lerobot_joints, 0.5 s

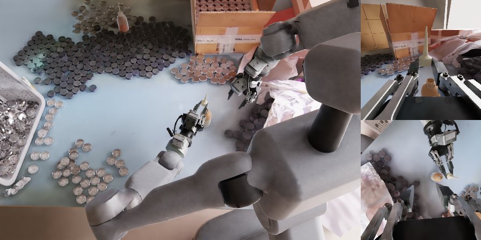R joints -87 -76 70 120 84 -13 -34, 320 32 279, 5 28 -96, 88 44 17, 47. L joints 30 -21 52 -110 -42 -36 -7, 429 95 156, 67 -74 -1, -74 -67 -6, 23. Camera -226 450 1243, 48 -19 -85, -36 -93 0
{"right_j1.pos": -86.6, "right_j2.pos": -75.9, "right_j3.pos": 69.8, "right_j4.pos": 119.7, "right_j5.pos": 83.8, "right_j6.pos": -13.4, "right_j7.pos": -34.5, "right_grip.pos": 54, "left_j1.pos": 30.2, "left_j2.pos": -20.5, "left_j3.pos": 51.8, "left_j4.pos": -110.1, "left_j5.pos": -42.4, "left_j6.pos": -36.3, "left_j7.pos": -7.5, "left_grip.pos": 26}

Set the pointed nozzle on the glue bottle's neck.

{"right_j1.pos": -90.4, "right_j2.pos": -74.2, "right_j3.pos": 72.4, "right_j4.pos": 118.5, "right_j5.pos": 79.8, "right_j6.pos": -15.1, "right_j7.pos": -36.1, "right_grip.pos": 52, "left_j1.pos": 38.2, "left_j2.pos": -26.2, "left_j3.pos": 47.3, "left_j4.pos": -105.2, "left_j5.pos": -38.5, "left_j6.pos": -42.0, "left_j7.pos": -10.2, "left_grip.pos": 0}
